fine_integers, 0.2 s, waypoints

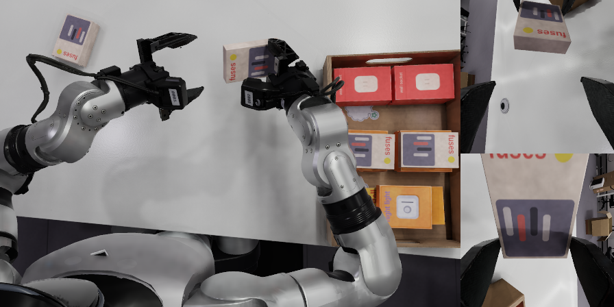R 333 -180 132, 69 38 -62, 69 -8 72, 57. L 320 -67 162, 45 -67 -59, -78 3 -63, 76. Camera 147 -198 740, 7 13 -99, 1 -99 -13
33276,-18002,13162,17636,19157,11954,5685,32040,-6700,16197,16483,-22276,14042,7635

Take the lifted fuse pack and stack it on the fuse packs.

34245,-15482,12285,18647,19740,11196,3894,32796,-8975,14712,16040,-23057,13718,7780
